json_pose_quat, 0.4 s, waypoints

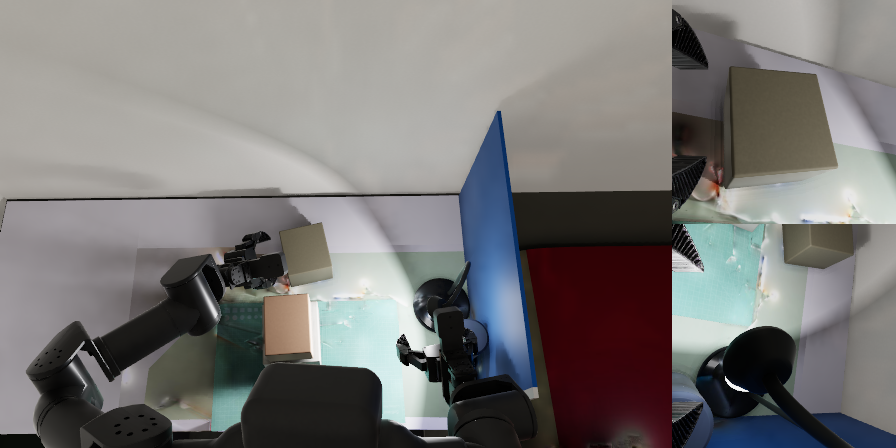R 271 -219 204, 58 10 -81, 15 -99 -1, 105. L 477 138 108, 46 -34 -82, -89 -20 -42, 76. Camera 28 -30 1456, 37 0 -93, -1 -100 -1
{"right": {"position": [0.271, -0.219, 0.204], "rotation": [0.030, -0.949, -0.070, -0.306], "gripper": 0.105}, "left": {"position": [0.477, 0.138, 0.108], "rotation": [0.028, -0.714, 0.633, -0.299], "gripper": 0.076}}

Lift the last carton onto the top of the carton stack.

{"left": {"position": [0.483, 0.131, 0.064], "rotation": [0.031, -0.711, 0.637, -0.296], "gripper": 0.075}}
